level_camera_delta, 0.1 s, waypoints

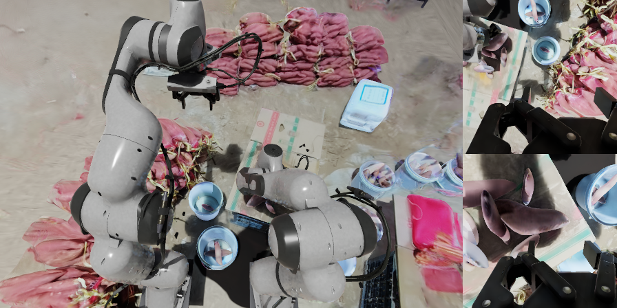R 147 1079 482, -6 100 -2, -80 -6 -60, 74. L -102 629 584, 0 100 -8, -100 0 4, 89. Camera 1547, 2 84 54, 100 -2 0

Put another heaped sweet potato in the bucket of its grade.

R553518531503497502499 L500500499501499500500
